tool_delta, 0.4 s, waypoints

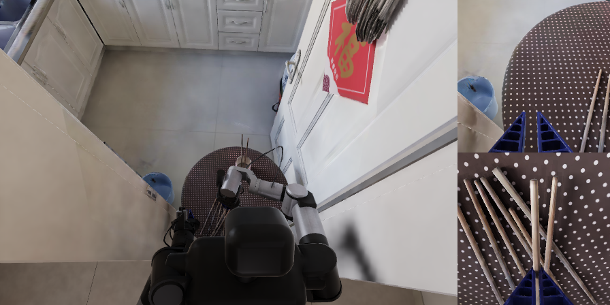R -22 1259 232, -8 98 -15, 87 -1 -49, 6. L -202 1182 204, -2 57 82, 100 0 2, 13. Camera 1314, -1 92 39, 100 1 0

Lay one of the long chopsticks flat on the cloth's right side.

R507506493500500497494 L500500500500500500499
